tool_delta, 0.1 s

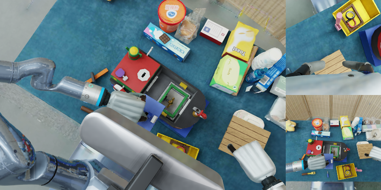R 311 844 -65, -14 99 -10, -56 0 83, 36, tips -15 100 119, -28 132 136, -31 81 85, -49 78 81, -63 79 64. L -18 829 96, 19 98 -4, 82 -17 -55, 9, tips 14 102 111, 35 115 131, 29 80 71, 47 78 67, 63 84 55. Camera 1083, 0 99 17, 100 0 0

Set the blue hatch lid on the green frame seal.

R500500500500500500506t500500500i500500500r500500500 L530515511504498501491t500500500
